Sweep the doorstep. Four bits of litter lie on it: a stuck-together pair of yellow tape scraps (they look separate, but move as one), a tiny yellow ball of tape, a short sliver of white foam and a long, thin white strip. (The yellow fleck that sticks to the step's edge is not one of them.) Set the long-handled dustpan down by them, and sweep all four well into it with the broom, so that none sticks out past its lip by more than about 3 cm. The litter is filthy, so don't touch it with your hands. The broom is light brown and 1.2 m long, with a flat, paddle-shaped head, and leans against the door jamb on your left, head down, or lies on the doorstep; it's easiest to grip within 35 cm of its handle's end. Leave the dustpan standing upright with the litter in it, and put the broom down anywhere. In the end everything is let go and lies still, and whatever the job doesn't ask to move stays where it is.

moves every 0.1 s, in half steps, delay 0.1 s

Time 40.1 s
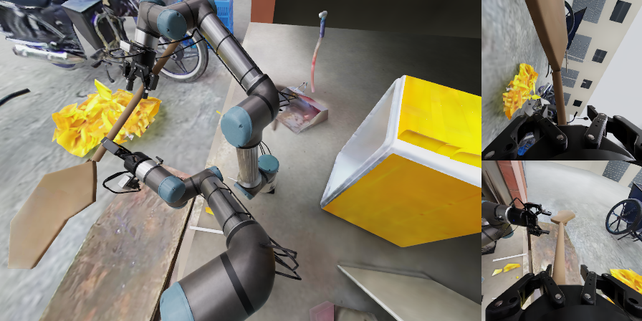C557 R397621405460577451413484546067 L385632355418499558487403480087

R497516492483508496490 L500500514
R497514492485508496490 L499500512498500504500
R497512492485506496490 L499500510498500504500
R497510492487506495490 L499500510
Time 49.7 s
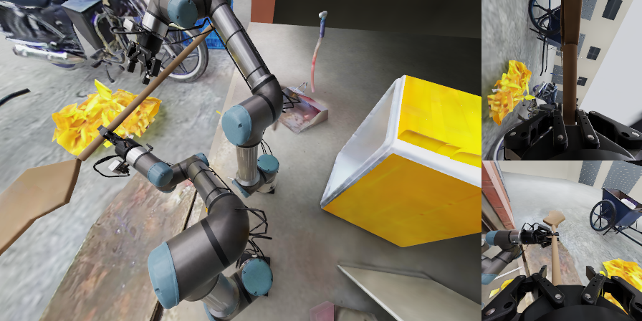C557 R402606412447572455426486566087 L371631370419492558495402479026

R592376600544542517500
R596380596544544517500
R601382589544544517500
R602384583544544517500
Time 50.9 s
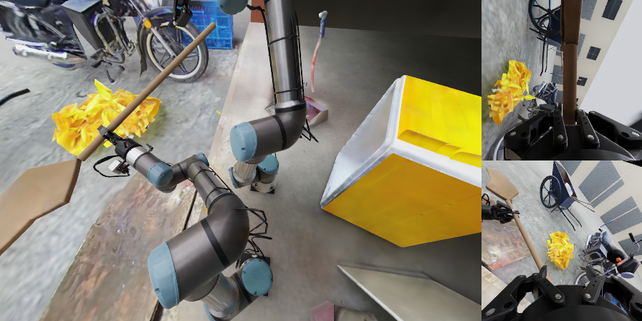C557 R438564439429563531474435571087 L371631370419492558495402479026

R576428509531530507500
R557446506523524505500
R537466504515516504500
R523482503508510503500
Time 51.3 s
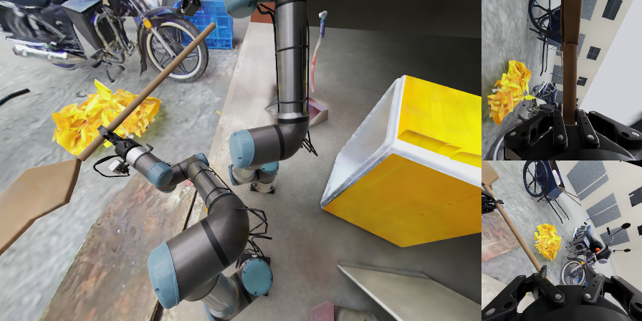C557 R448554441432555549485425564087 L371631370419492558495402479026

R512492503504506502500
R506498503
R502500504
hold
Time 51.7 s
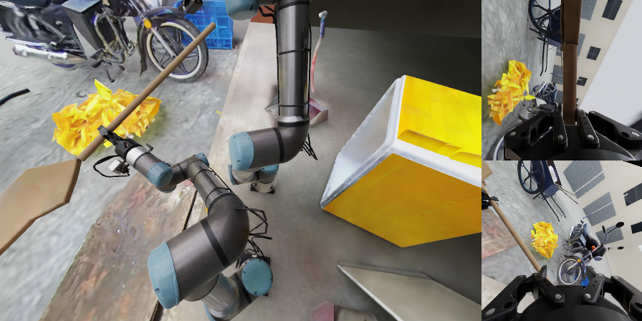C557 R450552441433553552488423563087 L371631370419492558495402479026

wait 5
L498502500
L494504497502500496490
L487506493505500489490
L477510489508498479490
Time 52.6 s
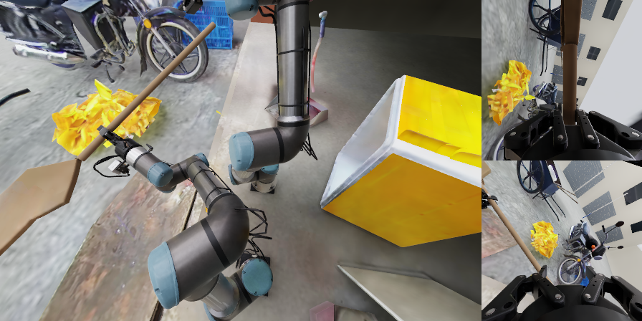C557 R450553441434553553488423563087 L371631370419492558494402479026

L468512482511496471490
L461512472514494462490
L453516463519492454490
L448520454522490447490
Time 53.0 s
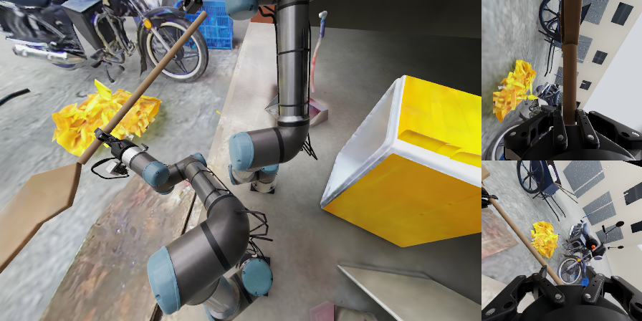C557 R450553441434553553488423563087 L368633368418498557486404476026

L443526442525486441490
L442530432529482434490
L443534420530476430490
L447538409534470426490
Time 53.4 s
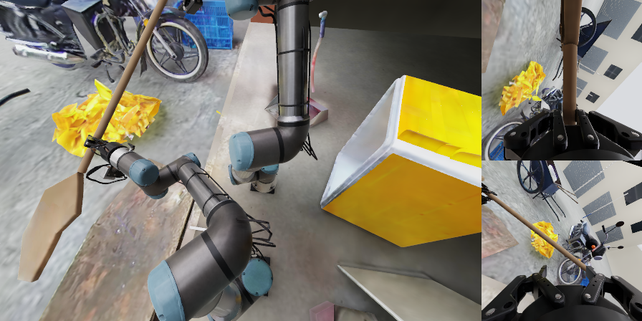C557 R450553441434553552488423563087 L361636362416514553463414465026

L452542399536464423490
L459544388537458421490
L468546377537454421490
L477546370539448423490
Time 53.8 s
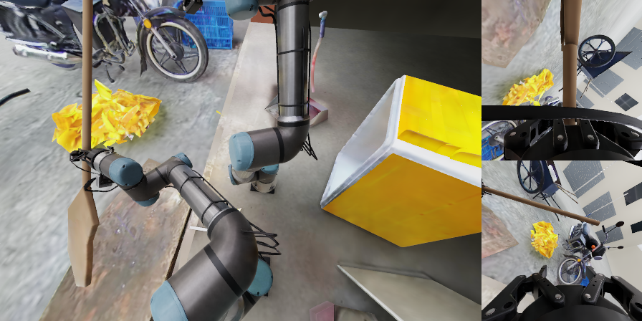C557 R450553441434553552488423563087 L354642350417534545445435447026

L488546362539444423490
L498544359538440427490
L510542356536438429490
L518538357535436434490
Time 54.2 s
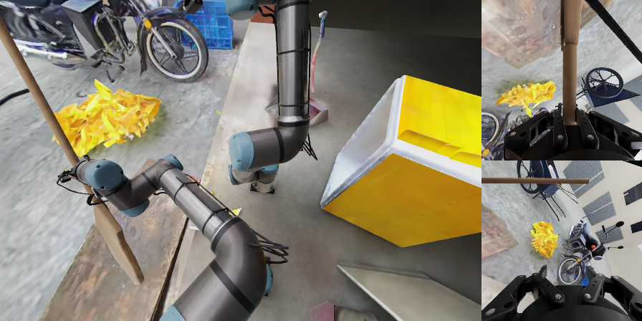C557 R450553441434553553488423563087 L352647336422552535442461429026

L526534360531434438490
L533532365528436444490
L538528375524438449490
L541524385523442455490
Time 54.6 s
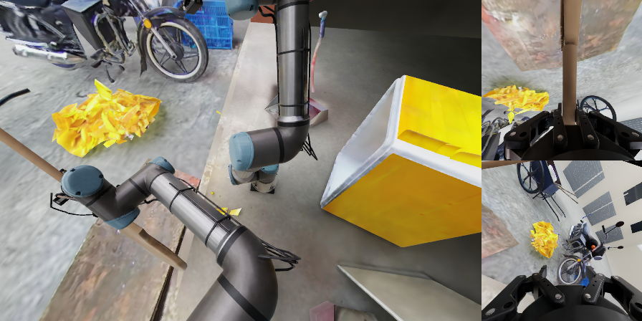C557 R450553441434553553488423563087 L354652319431568524456486411026

L541518399520448461490
L538514413516454468490
L532510432511464477490
L525506451508474483490
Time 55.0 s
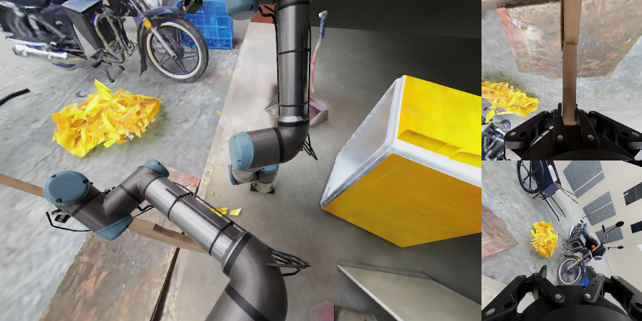C557 R450553441434553553488423563087 L359656305441579514479502402026

L516502468505484489490
L510500481503490494490
L505498489502494498490
L504498496
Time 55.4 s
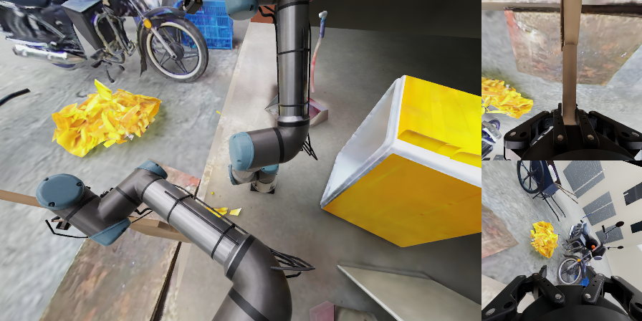C557 R450553441434553553488423563087 L362656300444582511488505401026

L502496498
hold
hold
hold
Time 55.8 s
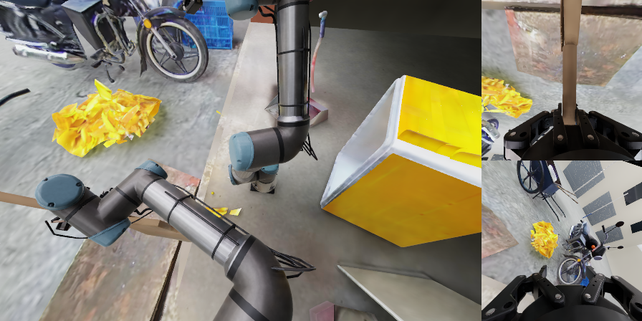C557 R450553441434553553488423563087 L362656300444582511489506401026

R506506517502502498500
R520522568507506489500
R545548644513514476500
R581580732520522461500
R574572705518520466500
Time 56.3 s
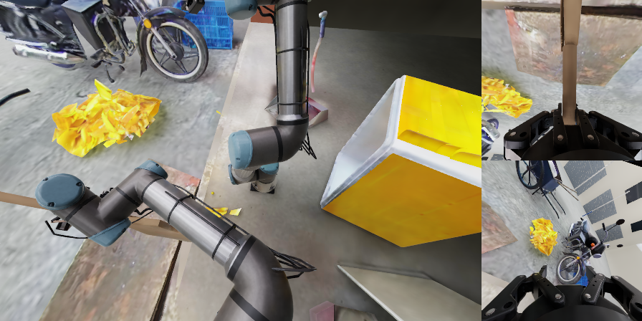C557 R452555449437554556487422561087 L362656300444582511489506401026

R615602765521526451500
R593580701516520462500
R647616761518528446500
R618592700513522458500
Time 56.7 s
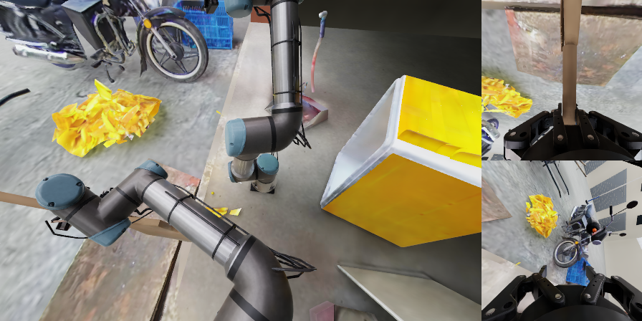C557 R463565477453559566478420556087 L362656300444582511489506401026

R683634759515530440500
R647606696511524452500
R719650745509532435500
R676618685506524449500
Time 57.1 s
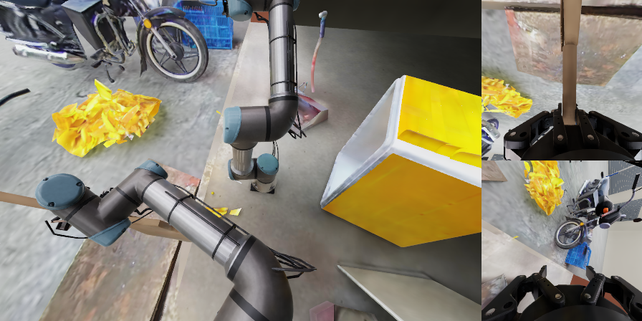C557 R481579505474562574468422554087 L362656300444582511489506401026

R634590634504518461500
R698628661500524446500
R657602621499520458500
R748656659493530436500
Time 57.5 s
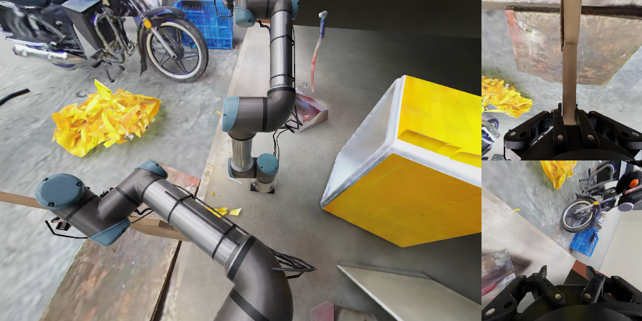C557 R502592526495564577458429556087 L362656300444582511489506401026

R701626620492524449500
R655598587493518460500
R716634592488524447500
R669606567489518459500
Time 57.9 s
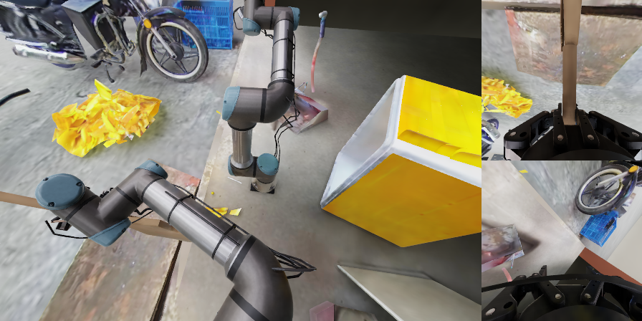C557 R526607541516565575449441563087 L362656300444582511489506401026

R750654574481528442500
R699622552483522454500
R754656541475530442500
R694620524479522456500
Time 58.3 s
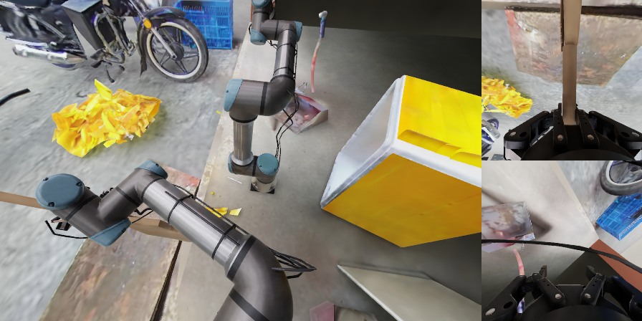C557 R552623550537563568445456571087 L362656300444582511489506401026

R732644506472528449500
R673608498477522460500
R697624481471526457500
R698626467467526457500
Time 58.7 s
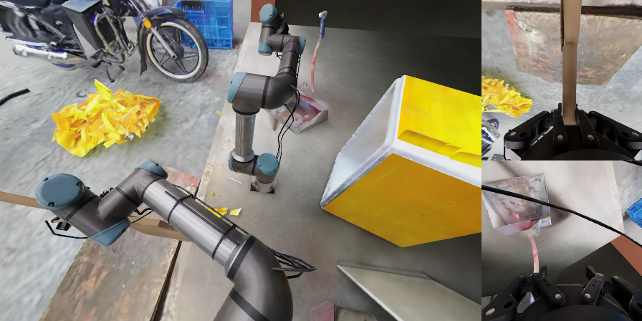C557 R577638552556560557446474580087 L362656300444582511489506401026

R688622458467526459500
R654600458472522467500
R605570468479514478500
R562542479488508487500
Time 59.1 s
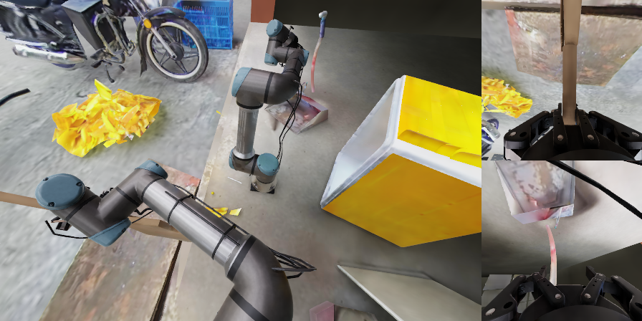C557 R599652548571556543452493588087 L362656300444582511489506401026

R531524488493504493500
R515512494
R506508497
R502504500
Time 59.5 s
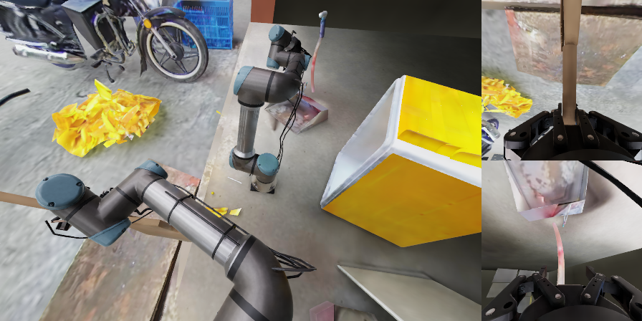C557 R605656546574554539454498589087 L362656300444582511489506401026

hold
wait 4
R508504503
R517510506
R527516509500502500500
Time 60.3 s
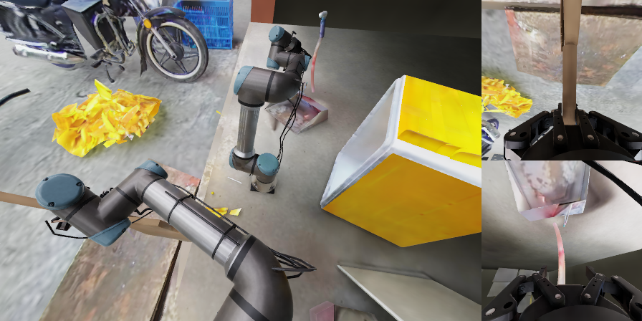C557 R605656546575554539454499589087 L362656300444582511489506401026

R535520510
R539522510498504498500
R542522511
R542522511
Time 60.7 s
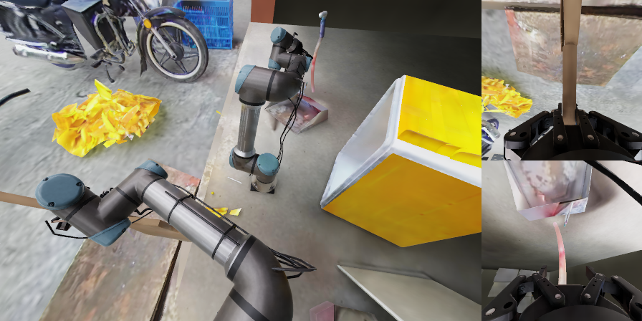C557 R609659547575554538455500589087 L362656300444582511489506401026

R537518510498504498500
R537520510500502498481
R538520512500502498481
R540522514500502498481
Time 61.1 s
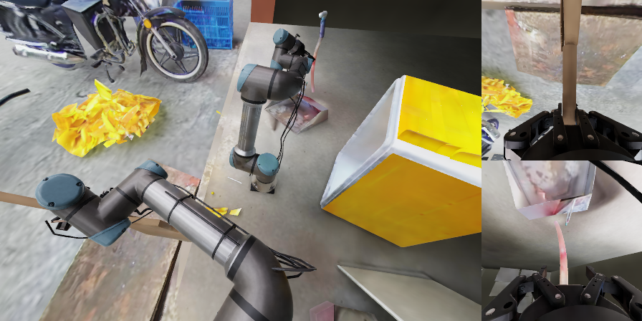C557 R613661548576554536456501590087 L362656300444582511489506401026

R542524513
R542524515500502498493
R536520514
R536520514500502500488
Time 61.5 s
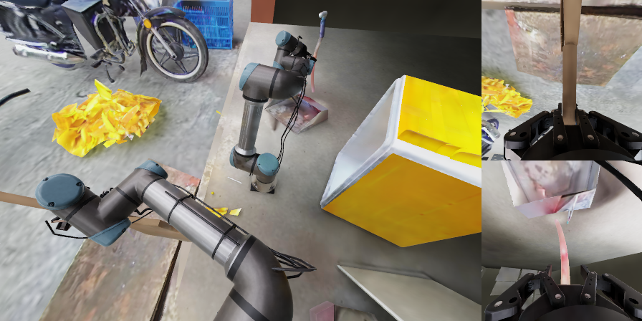C557 R617664550576554536457501590068 L362656300444582511489506401026

R534520514500500500488
R525516511500500500489
R519510508
R511506505500500500460
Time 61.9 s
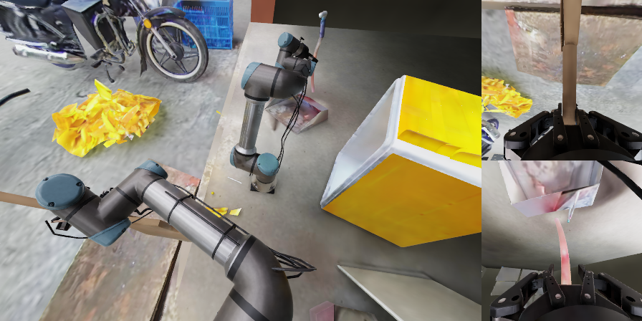C557 R621667551577554535457502590059 L362656300444582511489506401026

R506502501500500500460
R504500502500500500460
R502498500500500500460
R502498500500500500460
